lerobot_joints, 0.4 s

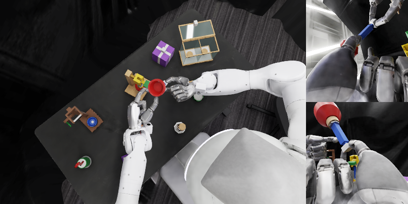R joints 48 -50 8 85 63 27 -24, 467 -99 220, 49 48 73, 4 -84 53, 20, tips -43 -82 196, -42 -109 196, -22 -77 98, -3 -78 93, 16 -85 82. L joints 52 -43 11 93 -49 -24 23, 465 -17 247, 5 -100 -3, 100 5 -2, 33, tips -49 71 198, -49 112 197, -28 75 100, -8 77 94, 9 86 86. Camera 335 103 996, 14 -13 -98, -69 -72 0
{"right_j1.pos": 48.3, "right_j2.pos": -49.6, "right_j3.pos": 7.5, "right_j4.pos": 85.3, "right_j5.pos": 63.5, "right_j6.pos": 26.7, "right_j7.pos": -23.8, "right_grip.pos": 21, "right_thumb_x.pos": -42.5, "right_thumb_y.pos": -82.4, "right_thumb_z.pos": 196.4, "right_index_x.pos": -41.9, "right_index_y.pos": -109.2, "right_index_z.pos": 196.3, "right_middle_x.pos": -22.3, "right_middle_y.pos": -76.9, "right_middle_z.pos": 98.5, "right_ring_x.pos": -2.7, "right_ring_y.pos": -78.0, "right_ring_z.pos": 93.2, "right_little_x.pos": 16.0, "right_little_y.pos": -84.9, "right_little_z.pos": 82.4, "left_j1.pos": 52.3, "left_j2.pos": -43.5, "left_j3.pos": 10.9, "left_j4.pos": 93.1, "left_j5.pos": -49.2, "left_j6.pos": -23.7, "left_j7.pos": 22.8, "left_grip.pos": 35, "left_thumb_x.pos": -49.5, "left_thumb_y.pos": 71.0, "left_thumb_z.pos": 197.8, "left_index_x.pos": -49.5, "left_index_y.pos": 111.8, "left_index_z.pos": 196.6, "left_middle_x.pos": -27.6, "left_middle_y.pos": 74.7, "left_middle_z.pos": 99.6, "left_ring_x.pos": -7.7, "left_ring_y.pos": 76.6, "left_ring_z.pos": 94.0, "left_little_x.pos": 9.4, "left_little_y.pos": 85.9, "left_little_z.pos": 86.0}

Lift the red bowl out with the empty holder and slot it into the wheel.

{"right_j1.pos": 47.0, "right_j2.pos": -45.2, "right_j3.pos": 7.9, "right_j4.pos": 83.0, "right_j5.pos": 66.2, "right_j6.pos": 27.8, "right_j7.pos": -24.9, "right_grip.pos": 5, "right_thumb_x.pos": -42.7, "right_thumb_y.pos": -82.1, "right_thumb_z.pos": 196.5, "right_index_x.pos": -41.8, "right_index_y.pos": -109.2, "right_index_z.pos": 196.3, "right_middle_x.pos": -22.3, "right_middle_y.pos": -76.9, "right_middle_z.pos": 98.5, "right_ring_x.pos": -2.7, "right_ring_y.pos": -78.1, "right_ring_z.pos": 93.1, "right_little_x.pos": 16.0, "right_little_y.pos": -84.9, "right_little_z.pos": 82.4, "left_j1.pos": 52.3, "left_j2.pos": -43.5, "left_j3.pos": 10.9, "left_j4.pos": 93.1, "left_j5.pos": -49.2, "left_j6.pos": -23.7, "left_j7.pos": 22.8, "left_grip.pos": 37, "left_thumb_x.pos": -49.3, "left_thumb_y.pos": 71.3, "left_thumb_z.pos": 197.7, "left_index_x.pos": -49.3, "left_index_y.pos": 111.2, "left_index_z.pos": 196.4, "left_middle_x.pos": -27.6, "left_middle_y.pos": 74.7, "left_middle_z.pos": 99.6, "left_ring_x.pos": -7.7, "left_ring_y.pos": 76.5, "left_ring_z.pos": 94.1, "left_little_x.pos": 9.4, "left_little_y.pos": 85.9, "left_little_z.pos": 86.0}
